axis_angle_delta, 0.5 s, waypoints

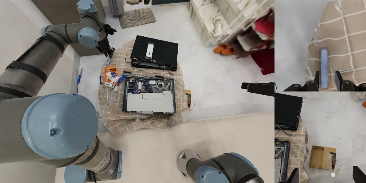R 373 -367 315, 51 0 -86, 1 -100 1, 87. L 684 276 55, -1 0 -100, -30 -95 0, 30. Camera 229 24 628, 31 4 -95, 6 -100 -3

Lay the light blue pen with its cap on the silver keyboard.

right gripper: 8.8
left position: -0.3 0.6 -3.0; rotation: -0.15 -0.70 -0.70 0.6; gripper: 3.0
